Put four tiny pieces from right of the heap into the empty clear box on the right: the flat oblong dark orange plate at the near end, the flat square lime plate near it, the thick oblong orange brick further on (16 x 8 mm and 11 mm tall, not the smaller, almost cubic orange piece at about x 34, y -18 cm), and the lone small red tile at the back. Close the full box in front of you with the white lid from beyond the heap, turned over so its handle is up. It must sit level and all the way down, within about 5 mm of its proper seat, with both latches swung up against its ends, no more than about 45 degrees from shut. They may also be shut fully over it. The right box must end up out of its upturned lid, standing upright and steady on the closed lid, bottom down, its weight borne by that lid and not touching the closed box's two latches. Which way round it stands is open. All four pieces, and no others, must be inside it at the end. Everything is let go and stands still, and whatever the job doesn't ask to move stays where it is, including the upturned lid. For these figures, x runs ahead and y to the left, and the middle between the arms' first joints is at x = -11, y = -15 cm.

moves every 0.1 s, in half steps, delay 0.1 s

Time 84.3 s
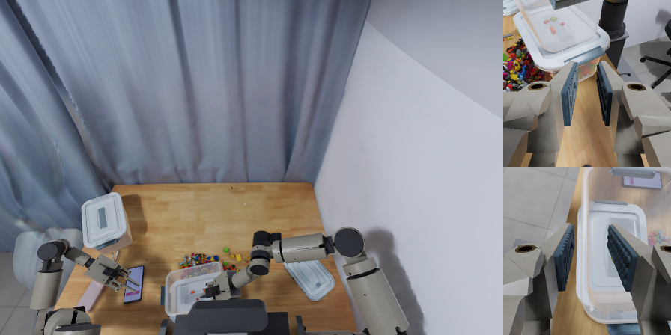C545 R457737320441580493476491597027e565654335 L386759339580553473467500405016e324744304

hold
hold
hold
hold
hold
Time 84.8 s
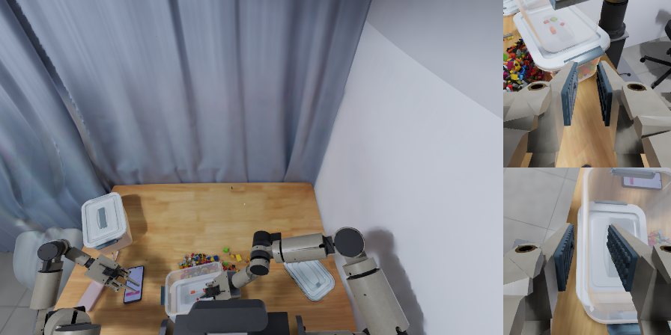C545 R457737320441580493476491597027e565654335 L386759339580553473467500405016e324744304

hold
hold
hold
hold
hold
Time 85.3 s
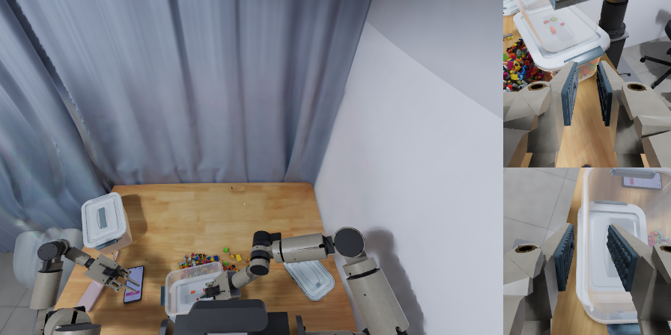C545 R457737320441580493476491597027e565654335 L386759339580553473467500405016e324744304

done
